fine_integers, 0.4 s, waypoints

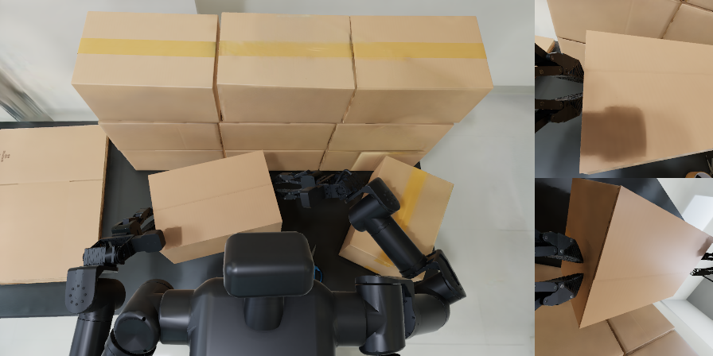R 391 -38 303, 19 77 -60, 82 20 53, 18. L 289 329 306, 60 -22 -77, -80 -21 -57, 18. Camera -10 5 1444, 35 -2 -94, 0 -100 2
39133,-3832,30341,-13510,-22186,-12345,1798,28936,32920,30596,-20685,18023,-9222,1783

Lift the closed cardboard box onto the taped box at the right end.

38710,-5459,31997,-13562,-22139,-12468,1836,29902,30145,32201,-20424,18431,-9730,1818
